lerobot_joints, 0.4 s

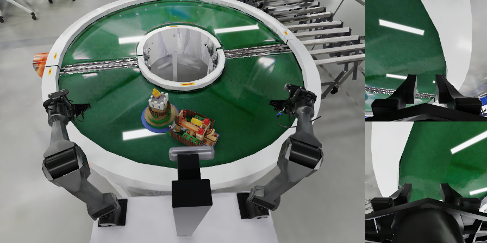R joints -28 96 -80 1 53 -3, 369 -482 179, 40 -19 -90, 40 91 -1, 53. L joints 24 97 -79 -1 49 1, 386 479 173, 45 19 -88, -41 91 -1, 30. Camera -181 28 920, 57 -4 -82, -5 -100 1
{"right_j1.pos": -27.9, "right_j2.pos": 96.4, "right_j3.pos": -79.5, "right_j4.pos": 1.0, "right_j5.pos": 53.4, "right_j6.pos": -3.0, "right_grip.pos": 62, "left_j1.pos": 24.1, "left_j2.pos": 96.5, "left_j3.pos": -79.4, "left_j4.pos": -0.6, "left_j5.pos": 49.4, "left_j6.pos": 0.8, "left_grip.pos": 35}

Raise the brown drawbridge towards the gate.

{"right_j1.pos": -30.2, "right_j2.pos": 96.1, "right_j3.pos": -79.3, "right_j4.pos": -0.1, "right_j5.pos": 49.5, "right_j6.pos": -0.5, "right_grip.pos": 63, "left_j1.pos": 24.1, "left_j2.pos": 96.5, "left_j3.pos": -79.4, "left_j4.pos": -0.6, "left_j5.pos": 49.4, "left_j6.pos": 0.8, "left_grip.pos": 35}
